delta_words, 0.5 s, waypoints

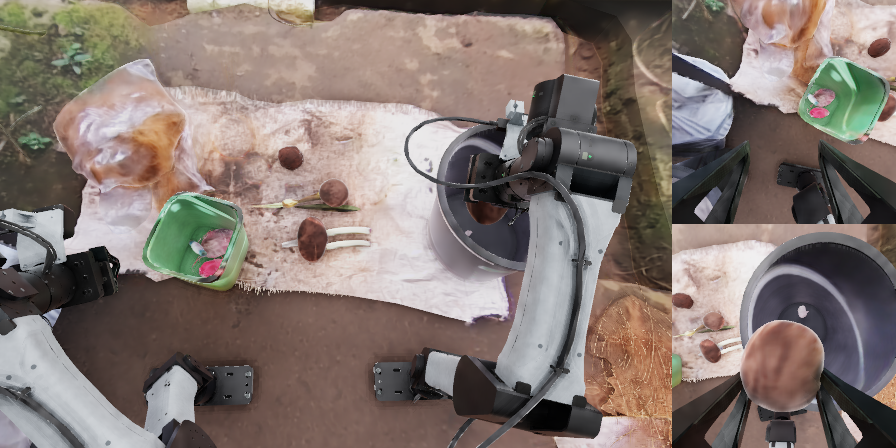R 253 548 266, 6 94 35, 98 0 -18, 62. L -362 584 142, -10 89 44, 97 -1 24, 73. Camera 850, 2 94 35, 100 -2 0

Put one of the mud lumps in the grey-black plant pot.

R right 66 down 82 away 26 tipnear 7 cw 12 tipleft 2 close 40 L right 0 tipaway 0 close 1
